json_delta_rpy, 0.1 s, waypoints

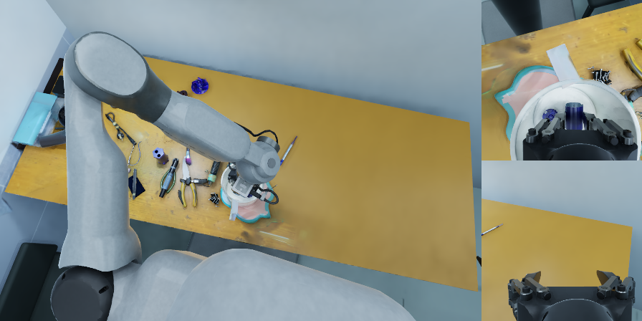R 295 -572 220, 69 40 -60, 48 -88 -4, 89. L 306 75 46, -7 15 -99, 19 97 13, 28. Camera 112 8 946, 30 9 -95, 29 -96 0

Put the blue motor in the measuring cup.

{"left": {"position": {"x": -0.9, "y": 0.0, "z": -0.7}, "rotation": {"roll": -0.1, "pitch": -0.5, "yaw": 0.1}, "grip": 0.18}}
